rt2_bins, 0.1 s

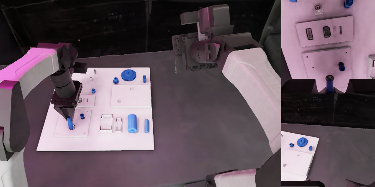R 340 -246 220, 75 1 -66, 2 -100 0, 73. L 334 146 64, 4 -1 -100, -30 -95 0, 13. Camera -124 0 706, 62 -13 -77, -20 -98 1

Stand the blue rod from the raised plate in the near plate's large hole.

0 128 128 128 128 128 128 4 128 128 128 128 128 128 255
